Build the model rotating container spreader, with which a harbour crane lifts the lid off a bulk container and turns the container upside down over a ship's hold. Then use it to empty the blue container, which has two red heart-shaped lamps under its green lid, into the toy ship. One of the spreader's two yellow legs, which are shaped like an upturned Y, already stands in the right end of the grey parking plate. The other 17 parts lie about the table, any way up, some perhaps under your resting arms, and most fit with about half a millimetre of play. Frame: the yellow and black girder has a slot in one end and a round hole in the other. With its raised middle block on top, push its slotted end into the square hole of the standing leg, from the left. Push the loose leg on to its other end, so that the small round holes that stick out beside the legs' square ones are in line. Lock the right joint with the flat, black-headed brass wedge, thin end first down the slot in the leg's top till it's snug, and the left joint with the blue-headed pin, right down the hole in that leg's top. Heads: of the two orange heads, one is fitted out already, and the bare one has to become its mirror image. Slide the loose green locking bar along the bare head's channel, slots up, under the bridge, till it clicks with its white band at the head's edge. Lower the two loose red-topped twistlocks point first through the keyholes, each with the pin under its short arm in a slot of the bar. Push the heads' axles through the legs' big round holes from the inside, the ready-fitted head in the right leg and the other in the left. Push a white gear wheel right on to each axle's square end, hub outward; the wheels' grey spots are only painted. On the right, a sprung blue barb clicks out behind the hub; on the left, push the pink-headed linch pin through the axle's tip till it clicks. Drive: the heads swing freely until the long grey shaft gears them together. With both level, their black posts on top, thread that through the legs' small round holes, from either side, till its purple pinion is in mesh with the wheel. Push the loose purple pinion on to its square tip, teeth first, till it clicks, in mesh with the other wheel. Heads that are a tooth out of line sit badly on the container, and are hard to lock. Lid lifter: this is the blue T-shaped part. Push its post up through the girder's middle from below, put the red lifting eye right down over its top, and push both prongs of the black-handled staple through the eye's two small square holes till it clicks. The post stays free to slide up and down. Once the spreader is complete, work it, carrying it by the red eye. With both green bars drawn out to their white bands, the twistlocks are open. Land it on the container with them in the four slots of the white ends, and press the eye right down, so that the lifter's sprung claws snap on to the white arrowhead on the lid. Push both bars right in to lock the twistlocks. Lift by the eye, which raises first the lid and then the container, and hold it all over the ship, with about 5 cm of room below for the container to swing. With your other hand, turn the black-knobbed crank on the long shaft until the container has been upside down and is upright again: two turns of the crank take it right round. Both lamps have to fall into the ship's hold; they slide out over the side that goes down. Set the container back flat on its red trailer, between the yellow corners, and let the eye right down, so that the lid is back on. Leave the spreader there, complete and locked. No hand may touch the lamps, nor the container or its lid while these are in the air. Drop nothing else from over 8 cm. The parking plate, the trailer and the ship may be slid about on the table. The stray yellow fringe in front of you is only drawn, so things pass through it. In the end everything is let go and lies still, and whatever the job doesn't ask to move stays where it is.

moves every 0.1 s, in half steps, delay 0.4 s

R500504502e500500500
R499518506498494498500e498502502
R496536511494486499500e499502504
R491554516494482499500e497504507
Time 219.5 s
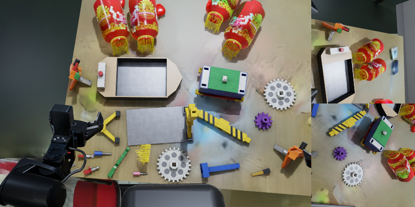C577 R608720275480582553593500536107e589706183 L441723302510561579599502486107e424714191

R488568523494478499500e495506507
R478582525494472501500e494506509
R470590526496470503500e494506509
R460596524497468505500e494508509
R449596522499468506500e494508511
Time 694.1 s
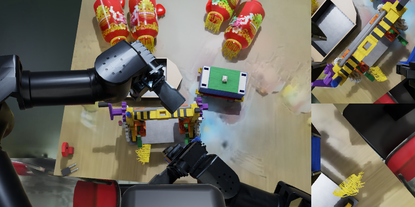C577 R509763266486599506430486570050e590710220 L486722313494600496426492433036e414648281

R487504517517484491490 L518504499507516505500
R484508521524478487490e491498528 L521506502511518506500
R480512522526474487490e491498528 L518504499507514503500
R482512524528474486490 L507502497
R487514525526474487490
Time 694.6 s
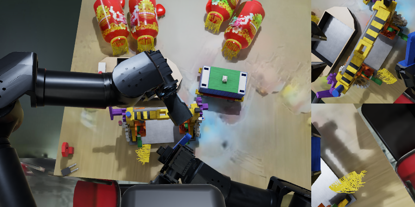C577 R506764270493598520419483556050e587711224 L491722313489599507416494446036e420645283

R486518521524476487490
R491512518517486491490
R492514514515486491490
R492516522520480490490
R493516516517482491490
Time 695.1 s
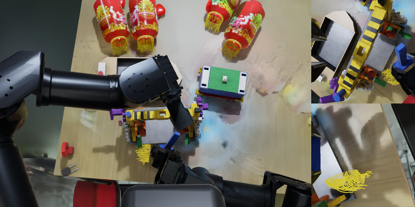C577 R502767275498592538408483535050e585711229 L494723313487599511412494452036e422645284

R495516515515486491490
R496518519518484490490
R496520519518482490490
R497522517515482491490
R498522519515484491490
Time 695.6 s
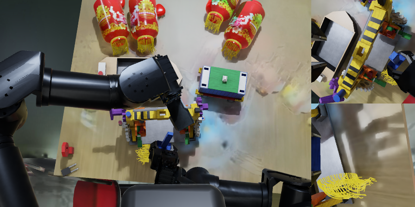C577 R501771279499585552403487519050e584710231 L494723313488599511412494452036e422645284

R499522518515486491490
R498514511509490494490
R498512513507492495490
R497510517507492495490
R499512516507492495490
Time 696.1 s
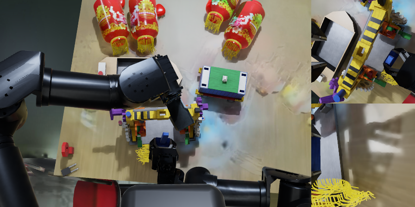C577 R501776284497576564400493503050e583710233 L494723313488599511412494452036e422645284

R499508515507494497490
R499504515504496497490
R497502515
R495500517502498500490
R497500517
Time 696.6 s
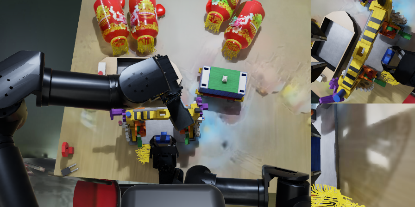C577 R501779287496573568400497497050e582710234 L494723313488599511412494452036e422645284

R497500515
R497498515502498500490
R496498513
R498498513
R498498511
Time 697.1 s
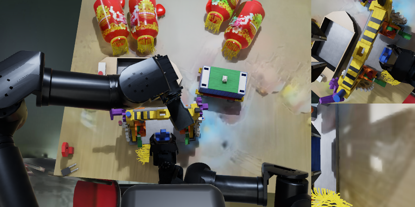C577 R501780289495572569400499495050e582710236 L494723313488599511412494452036e422645284

R498498511
R496498511
R496498511
R496498511
R498498511
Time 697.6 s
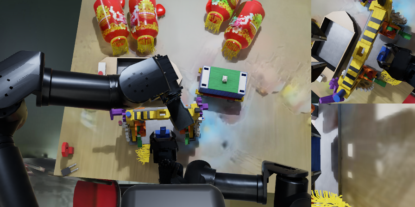C577 R501780292495571570400499494050e581709237 L494723313488599511412495452036e422645284

R498498511
R498498511
R498498511
R498498509
R496496509
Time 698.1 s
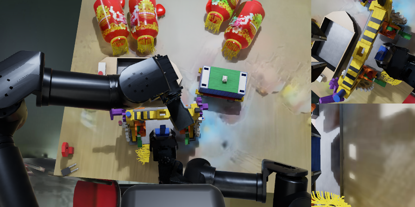C577 R500780293495572570400499494050e581709237 L494723313488599511412495452036e422645284

R496498509
R497498507
R499498504
R499498504
R499498504
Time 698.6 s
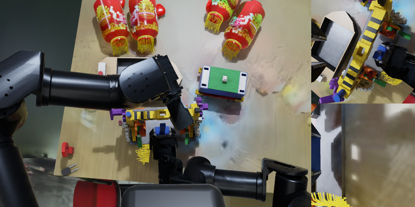C577 R500780295495572570400499494050e581709238 L494723313488599511412495452036e422645284

R498498502
R498498502
R498498502
R498498502
R498498502
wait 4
R500500508
R499500516
R500500520502500500490
R501500518
R501500516
R501500516
R501500514
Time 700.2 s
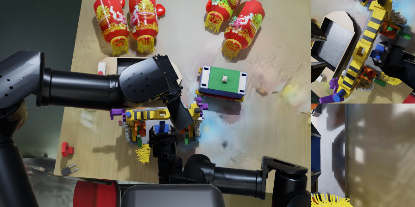C577 R500780297495571570400499494050e580709239 L494723313488599511412495452036e422645284

R502502512
R502502510
R500500510
R500500508
R501498504
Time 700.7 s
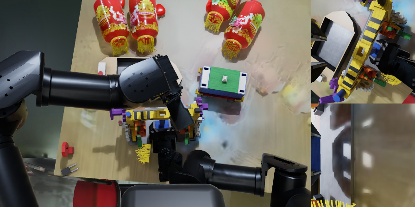C577 R500780301495571571400499493050e580709240 L494723313488599511412495452036e422645284

R502496502
R502492500
R502492502
R502492502
R502492502
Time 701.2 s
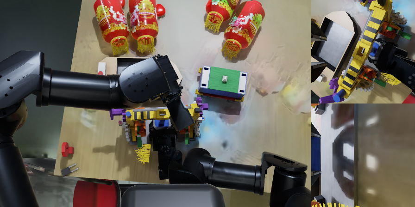C577 R500780302494571571400499493050e579708241 L494723313488599511412495452036e422645284

R502492502
R502494502
R502494502
R502494502
R502496502
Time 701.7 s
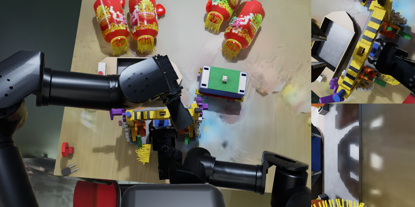C577 R500778302494571571400499493050e580708242 L494723313488599511412495452036e422645284

hold
hold
hold
R502498500
R502498498496502499490
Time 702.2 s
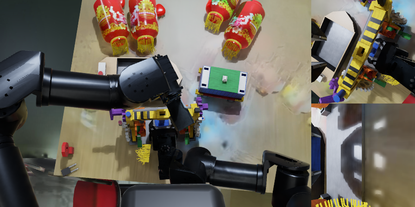C577 R500777302494571571400499493050e581708242 L494723313488599511412495452036e422645284

R502498498494502499490
R500496500494500499490
R500486502
R501476504
R501472504
R500472502
R500472502
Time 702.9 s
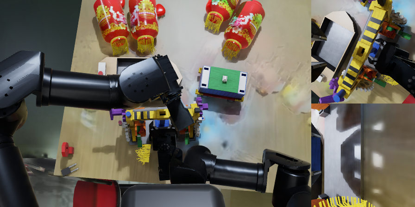C577 R500776301496574567400500494050e581707243 L494723313488599511412495452036e422645284

R498472502
R499468506
R501472504
R501474504
R500474502
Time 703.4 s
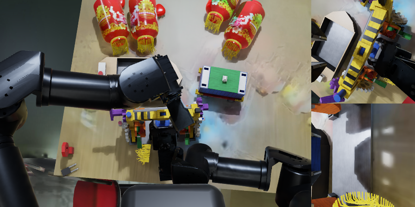C577 R500770301496574567400500494050e583706244 L494723313488599511412495452036e422645284

R500480502
R500486502
R500494502
hold
hold
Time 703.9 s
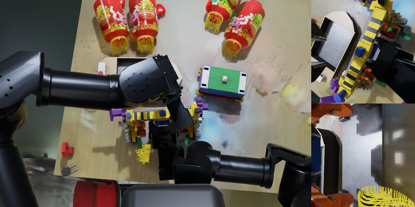C577 R500764301495574567400500494050e584704245 L494723313488599511412495452036e422645284

hold
L491480496500500500517
L484460493500502500517
L462464483500506498511
L444482474498510498500
L433492470496510499500
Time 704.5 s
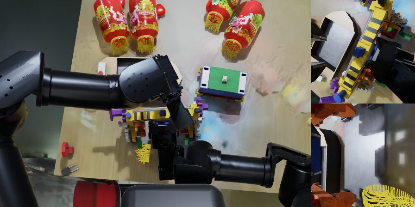C577 R500762301495574567400499494050e584704245 L494722313488599511412494452039e421644283

L435502470498512498500
L433508470498512498500
L434512466496510499500
L435518470496510499500
L435524470496510499500
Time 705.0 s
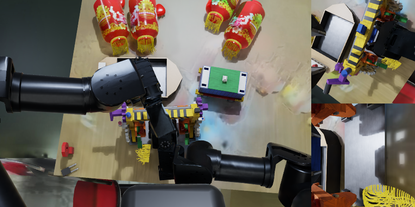C577 R500762301495574567400499494050e584704245 L482717308490599510409495459053e408641278

L435526468496510499500
L461516479
L462520481498504498500e467516466
L450528475498508498500e459518455
L439536467495508497500
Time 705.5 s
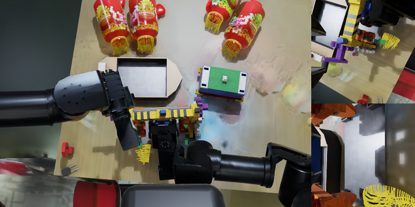C577 R500762301495574567400499494050e584704245 L466721300492599508405495468053e393642268

L463522479498506498500
L463524479496504501500
L454534474496508499500
L441542469496508499500
L461526479
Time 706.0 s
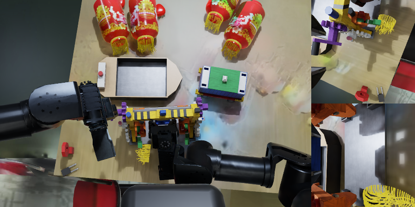C577 R500762301495574568400499494050e584704245 L454726295495600507403497474053e383644257

L463528479496504499500
L455538476498508498500
L441548471496508499500
L466530480496504499500
L466532482496504501500
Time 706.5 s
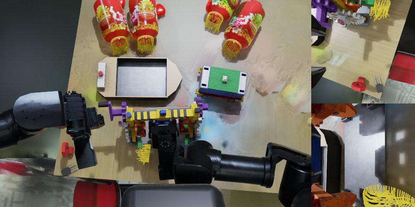C577 R500762301496574568400500494050e584704245 L445732290496600505402497480053e378646249

L459542477498508498500
L445552470496506499500
L465532478
L470534481496504501500
L464546481498508500500
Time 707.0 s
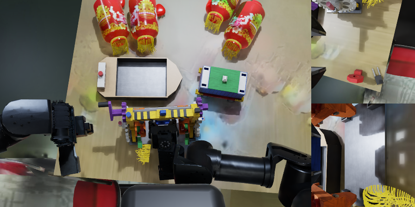C577 R500762301496574568400500494050e584704245 L436740286498600504401499487053e374648242

L452558473496506501500
L458560472496506499500
L465554476496504499500
L471546479496502501500
L479536484496504501500
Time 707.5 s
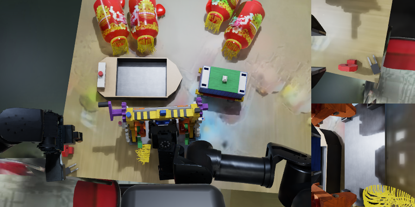C577 R500762301496574568400500494050e584704245 L425752281499600503400499493053e372650237

L488532488
L490528492e502516500
L493524493e502516498
L495518493
L497514493
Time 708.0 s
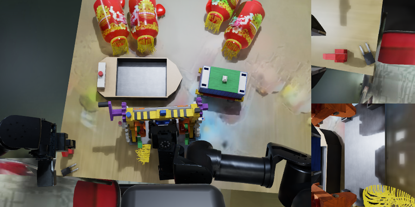C577 R500762301496574568400500494050e584704245 L417763277500600501400500497053e372652236

L497512496
L497514496
L497514496
L497514494498502500500
L497508496
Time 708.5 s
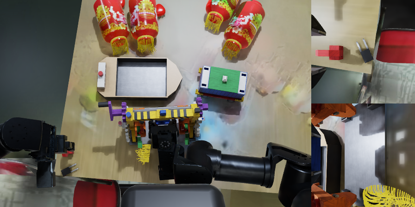C577 R500762301496574568400500494050e584704245 L416767276500600500400500497053e372654236

L499504496
L502502498
L502502498
L502502498
L501502496
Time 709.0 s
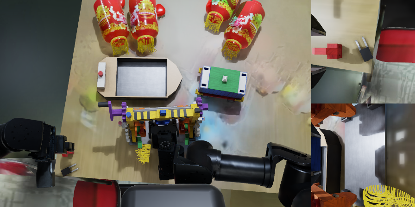C577 R500762301496574568400500494050e584704245 L415769276500600500400500497053e373655237

L501502496
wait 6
L500518500
L500536500
L500544498
L499544496
L500540498
L497538496
